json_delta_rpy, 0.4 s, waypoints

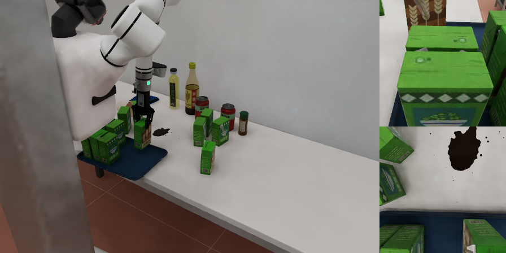R 263 -31 127, -9 3 -100, -2 -100 -3, 32. L 195 148 14, 0 -72 -69, -100 1 0, 0. Camera -659 -744 788, 75 42 -51, 49 -87 0

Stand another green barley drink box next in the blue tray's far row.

{"right": {"position": {"x": -17.5, "y": 41.8, "z": 0.0}, "rotation": {"roll": 2.5, "pitch": -0.1, "yaw": 0.4}, "grip": 0.00}, "left": {"position": {"x": 0.0, "y": 0.2, "z": 0.2}, "rotation": {"roll": -0.1, "pitch": 0.1, "yaw": 0.1}}}
